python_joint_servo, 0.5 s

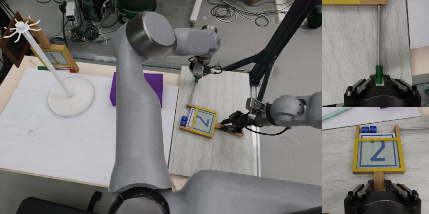R joints 39 52 -111 106 73 -12 -9, 395 -31 16, 8 52 -85, 99 -17 -1, 22. L joints 142 79 -73 -64 22 -35 28, 632 87 30, 21 -3 -98, 16 99 0, 15. Camera 6 173 872, 46 7 -88, 15 -99 0
right.servo_j([0.674, 0.914, -1.942, 1.850, 1.266, -0.210, -0.157])
right.gripper.move(0.022)
left.servo_j([2.481, 1.373, -1.274, -1.115, 0.392, -0.618, 0.490])
left.gripper.move(0.015)

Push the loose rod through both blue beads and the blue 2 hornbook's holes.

right.servo_j([0.674, 0.915, -1.942, 1.850, 1.265, -0.210, -0.157])
right.gripper.move(0.000)
left.servo_j([2.446, 1.307, -1.277, -1.277, 0.392, -0.535, 0.532])
left.gripper.move(0.000)
